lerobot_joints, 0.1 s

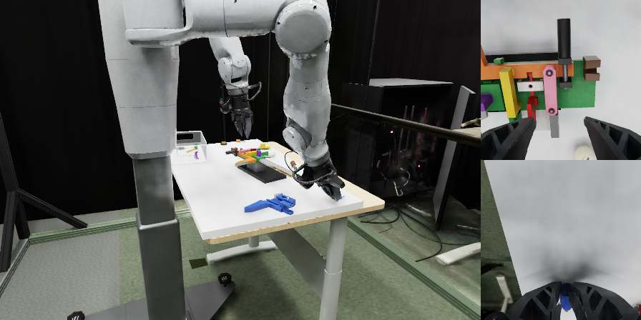R joints 1 -63 -57 -88 -39 7 26, 502 -177 15, 50 3 -87, -5 100 0, 10. L joints -43 -68 81 -120 6 -5 -21, 352 211 135, 16 2 -99, -14 99 -1, 40. Camera -75 -883 422, 33 89 -32, 94 -35 0
{"right_j1.pos": 1.3, "right_j2.pos": -63.4, "right_j3.pos": -56.9, "right_j4.pos": -87.6, "right_j5.pos": -38.6, "right_j6.pos": 6.7, "right_j7.pos": 25.7, "right_grip.pos": 13, "left_j1.pos": -43.4, "left_j2.pos": -68.3, "left_j3.pos": 81.0, "left_j4.pos": -119.8, "left_j5.pos": 5.8, "left_j6.pos": -4.7, "left_j7.pos": -20.7, "left_grip.pos": 51}

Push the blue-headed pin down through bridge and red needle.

{"right_j1.pos": 6.8, "right_j2.pos": -60.2, "right_j3.pos": -55.9, "right_j4.pos": -93.4, "right_j5.pos": -36.3, "right_j6.pos": 5.4, "right_j7.pos": 27.1, "right_grip.pos": 0, "left_j1.pos": -46.6, "left_j2.pos": -65.9, "left_j3.pos": 84.9, "left_j4.pos": -119.9, "left_j5.pos": 8.6, "left_j6.pos": -9.1, "left_j7.pos": -19.0, "left_grip.pos": 51}
